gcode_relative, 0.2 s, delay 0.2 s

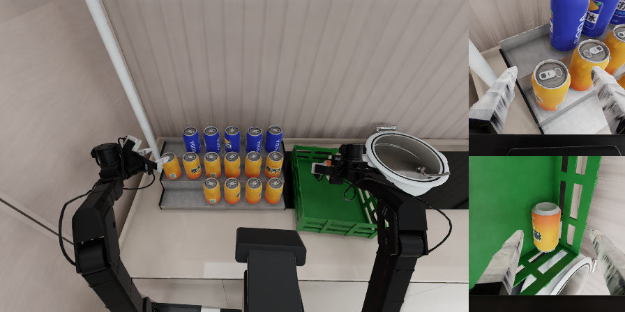R 517 -307 160, 71 4 -70, 71 -4 71, 74. L 460 364 267, 84 -44 -32, -47 -89 0, 81. Camera -46 46 843, 66 4 -75, 6 -100 -1

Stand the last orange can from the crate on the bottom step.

T1 G91 G1 X19.3 Y-18.6 Z-20.1 A-0.8 B1.0 C-0.5 S74.3
T2 G91 G1 X0.0 Y0.0 Z0.0 A0.0 B0.0 C0.0 S80.8
